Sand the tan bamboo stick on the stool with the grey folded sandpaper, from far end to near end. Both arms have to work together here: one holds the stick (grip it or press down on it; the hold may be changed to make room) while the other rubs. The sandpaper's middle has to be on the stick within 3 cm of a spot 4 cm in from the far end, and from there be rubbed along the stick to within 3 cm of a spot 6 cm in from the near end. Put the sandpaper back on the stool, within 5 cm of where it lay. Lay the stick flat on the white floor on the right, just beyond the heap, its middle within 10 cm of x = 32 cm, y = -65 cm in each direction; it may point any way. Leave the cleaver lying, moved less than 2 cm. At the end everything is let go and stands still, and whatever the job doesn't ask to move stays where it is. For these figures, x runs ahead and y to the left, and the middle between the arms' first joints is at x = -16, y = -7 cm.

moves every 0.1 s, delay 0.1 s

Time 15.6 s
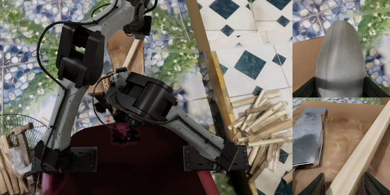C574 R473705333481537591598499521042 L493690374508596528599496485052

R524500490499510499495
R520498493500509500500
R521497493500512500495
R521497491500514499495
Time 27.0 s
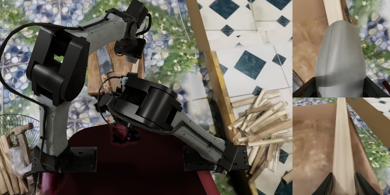C574 R487702328513537592599498487024 L487687346508599513596496471052

R549476517503513499490 L502485518506501499500
R567479524505519500490 L501487516505501499500
R578485526505522500490 L501487513506501499500
R579487525505522499490 L501488511506501498500
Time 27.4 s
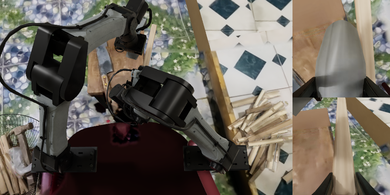C574 R497698331518541589598499481024 L488683348509598515595496471052

R577491523506521499490 L500491503506500498500
R577495522506521498490 L499494495506500498500
R578505519504521496490 L497494486505500499500
R579515515502521495490 L499486487507500498500
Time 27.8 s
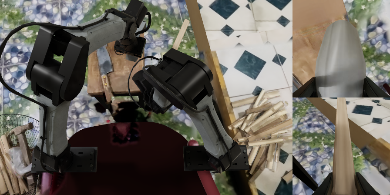C574 R525696340537540584590505458024 L486687346509598515595496470052

R580527509499520493490 L502480488509500497500
R580533505497520493490 L504481487509500497500
R577535505497520493490 L503484485508499497500
R574534509498520494490 L502487485508499497500
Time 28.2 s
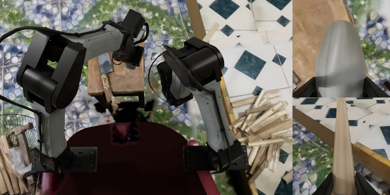C574 R550704345554540574580506440024 L486689339511598517595495469052

R571533511500520495490 L502488486508499498500
R572533510500520495490 L502489486508499498500
R572534508499520495490 L502492489508499498500
R572534507499520496490 L502495490508499498500
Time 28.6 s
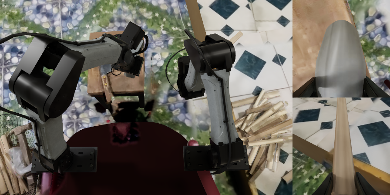C574 R570714349566541564568505427024 L485691332512597519595495468052

R571534507499516496490 L502499494508499498500
R571536506498512495490 L503502497508499498500
R568542505497507495490 L504504502507498499500
R565546505496504495490 L504507504506498499500
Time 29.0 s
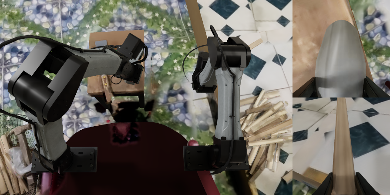C574 R593725354575540552554507416024 L486696327514597522594494468052

R551550504496502495490 L504512506504498500500
R539553504496501496490 L501519505
R525548502497501496490 L500520505
R516542499497501496490 L503515508503499501500
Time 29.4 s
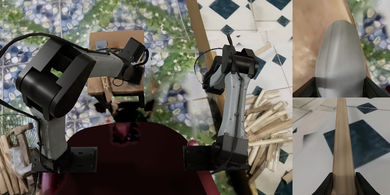C574 R612741357577540549551507414024 L487700328515596524595493468052

R511531496497502496490 L504508511504499500500
R510524493497503497490 L504504512504499500500
R510515491497504497490 L504499512505499500500
R508511489497504497490 L505498512505499500500
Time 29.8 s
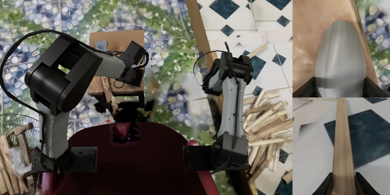C574 R614750361576540552554506416024 L487706328514596523595494468052

R507511487497505497490 L504498511504499500500
R506511486497505497490 L504498511504499500500
R506511485496505497490 L504498511504499500500
R506511485496505497490 L504498510504499500500
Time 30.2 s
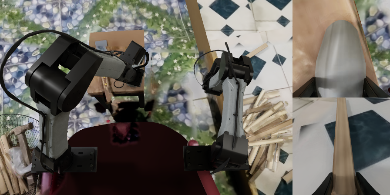C574 R614751362576539553555507416024 L487706328514596524595494469052

R506510485496505497490 L504498509504500500500
R505508486497504498490 L503498509503500500500
R504506488497504499490 L503498508
R503503492499503499490 L503498507
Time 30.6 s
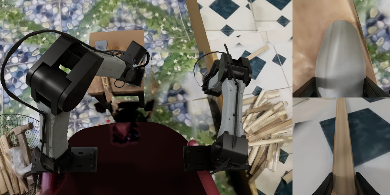C574 R615753360577539551553504415024 L487706329514596525595495469052

R502500497 L503498507
L502498506
R500498502 L502498506
R499497503 L502498505
